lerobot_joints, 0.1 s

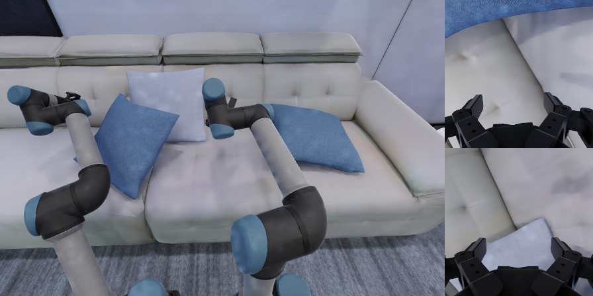R joints -166 -82 74 -120 -99 123, 629 8 281, 63 0 -77, -72 38 -59, 85. L joints -150 -45 29 -110 -121 142, 765 693 230, 70 -19 -69, -56 46 -69, 81. Camera -200 0 850, 73 -2 -69, -3 -100 0
{"right_j1.pos": -165.6, "right_j2.pos": -82.3, "right_j3.pos": 74.0, "right_j4.pos": -120.0, "right_j5.pos": -99.1, "right_j6.pos": 123.5, "right_grip.pos": 100, "left_j1.pos": -150.5, "left_j2.pos": -45.3, "left_j3.pos": 29.2, "left_j4.pos": -110.5, "left_j5.pos": -120.7, "left_j6.pos": 141.7, "left_grip.pos": 96}

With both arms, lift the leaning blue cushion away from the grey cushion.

{"right_j1.pos": -152.1, "right_j2.pos": -79.4, "right_j3.pos": 80.7, "right_j4.pos": -130.2, "right_j5.pos": -109.2, "right_j6.pos": 134.2, "right_grip.pos": 100, "left_j1.pos": -150.5, "left_j2.pos": -45.3, "left_j3.pos": 29.2, "left_j4.pos": -110.5, "left_j5.pos": -120.7, "left_j6.pos": 141.7, "left_grip.pos": 96}
